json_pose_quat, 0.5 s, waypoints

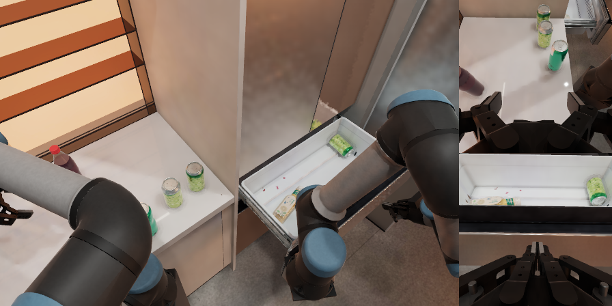R 213 -608 286, 63 36 -68, 51 -86 2, 1. L 168 527 609, 33 -53 -79, -85 -53 0, 85. Camera -296 42 1312, 63 -7 -78, -11 -99 0
{"right": {"position": [0.213, -0.608, 0.286], "rotation": [0.095, -0.884, -0.247, -0.385], "gripper": 0.001}, "left": {"position": [0.168, 0.527, 0.609], "rotation": [0.160, 0.826, -0.459, 0.286], "gripper": 0.085}}

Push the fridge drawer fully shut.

{"right": {"position": [0.238, -0.606, 0.217], "rotation": [0.120, -0.872, -0.248, -0.405], "gripper": 0.000}}
